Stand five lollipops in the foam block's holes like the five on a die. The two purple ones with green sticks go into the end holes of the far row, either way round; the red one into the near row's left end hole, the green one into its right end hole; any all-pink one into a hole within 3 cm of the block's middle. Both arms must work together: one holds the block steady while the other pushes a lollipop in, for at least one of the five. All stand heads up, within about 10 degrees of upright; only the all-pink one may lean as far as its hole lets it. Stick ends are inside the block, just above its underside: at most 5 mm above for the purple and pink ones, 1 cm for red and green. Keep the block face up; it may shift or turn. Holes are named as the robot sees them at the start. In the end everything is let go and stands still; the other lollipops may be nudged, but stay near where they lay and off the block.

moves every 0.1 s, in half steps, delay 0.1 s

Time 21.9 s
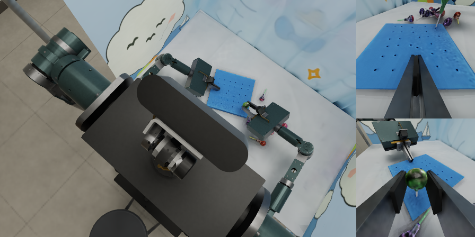C575 R577734327442542569577500564026e579716202 L551749350581553475471499404000e430715310

R496504501
R496502501
R497502500
R498504501
R498506501
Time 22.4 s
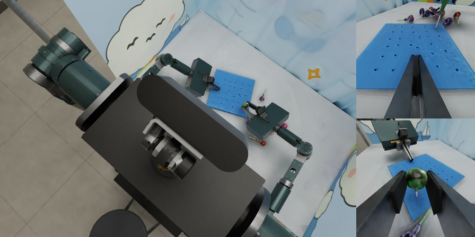C575 R577735327442542570577500564026e578716202 L551749350581553475471499404000e430715310

hold
R500502500
R500504500
R500504500
hold
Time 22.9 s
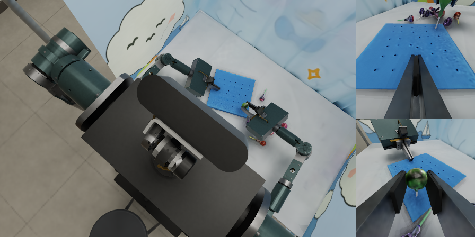C575 R577736327442542570577500564026e578716202 L551749350581553475471499404000e430715310

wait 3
R500508500
R500514500
R499514498
R500512500 L500502500
R500508500
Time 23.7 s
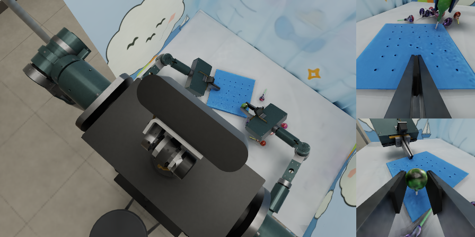C575 R576739327442542570577500564026e578716202 L551749350581553475471499404000e430715310

hold
hold
hold
R500502500499500498514
R500500500499500498513
hold
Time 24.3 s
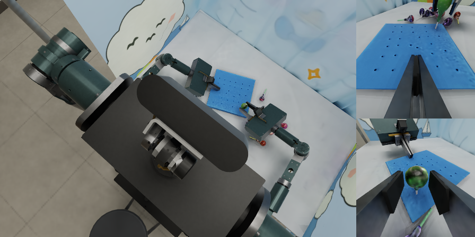C575 R576740327442543570577500564040e578716202 L551749350581553475470500404000e430715310

hold
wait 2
R506488492500500500506
R512474487500500500506
R535460473488504505500
R554448462476508509500
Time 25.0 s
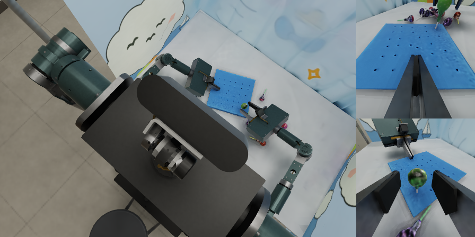C575 R579735323441545568577505564045e581716202 L551749350581553475470500404000e430715310

R565462466457522520500
R569480471442536533500
R564488477440542537500
R561494480439546536500
R558498482440550535500
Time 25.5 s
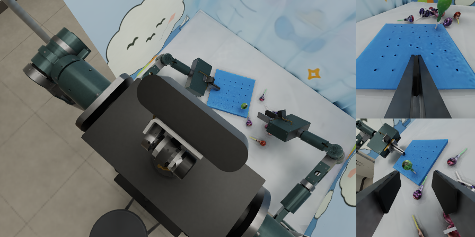C575 R595730315446560559583549526045e589715206 L551749350581553475470500404000e430715310

R557500484442552536500
R552502485443556535500
R552506487443558532500
R549508487448560531500
R549506487448562528500
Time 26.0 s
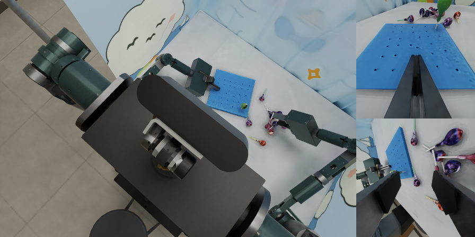C575 R611731310454575547549566443045e592712219 L551749350581553475470500404000e430715310

R545510488448564528500e494486555
R543510492451566526500e491484555
R538510492454568526500
R538512492454568523500
R532516494457568523500
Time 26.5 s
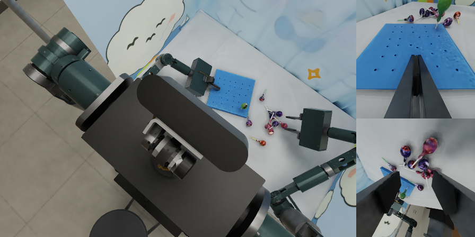C575 R622735306460584536490536407045e591709230 L551749350581553475470500404000e430715310

R529516497460568521500
R519518497467558517500
R511516501478546514500
R503516503488528510500
R498514504497510505500
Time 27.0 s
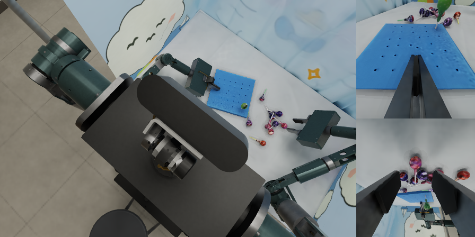C575 R628740305464588530437501422045e588706239 L551749350581553475470500404000e430715310

R498508501
Re505504491
Re507504489
hold
hold
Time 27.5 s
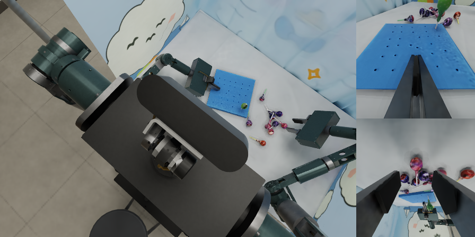C575 R628741305463588530436500423045e588706238 L551749350581553475470500404000e430715310

hold
R500506500495500494500
R500512500491500489500
R497520503487498485500
R497528505483496480500
R494536505491496489500e501508483
